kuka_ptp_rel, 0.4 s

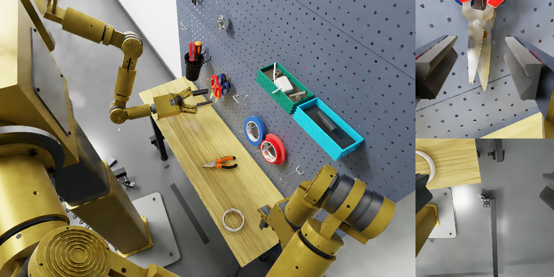R joints -49 41 86 -100 57 135 29, 424 -463 238, -1 -1 -100, 1 -100 1, 91. L joints 32 91 67 -84 1 116 -140, 495 173 172, 100 -8 -3, -9 -95 -31, 44. Camera 198 -560 984, 22 54 -82, 93 -38 0

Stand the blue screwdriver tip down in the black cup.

R: GRIP(90.3)
L: PTP_REL {A1 0.56, A2 -0.18, A3 -1.19, A4 -2.87, A5 -0.24, A6 2.33, A7 0.51}
L: GRIP(44.8)
